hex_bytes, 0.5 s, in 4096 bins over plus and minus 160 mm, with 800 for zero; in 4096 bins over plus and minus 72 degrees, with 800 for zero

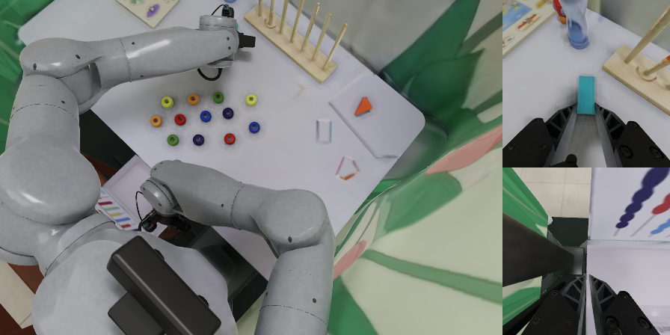R -224 1001 32, -23 94 -25, -73 1 68, 3. L -56 942 517, 5 87 50, 100 0 -10, 26. Camera 958, 0 98 18, 100 0 0

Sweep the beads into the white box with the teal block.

800800800800800800FFF8697D06D07FA7FC80EC13
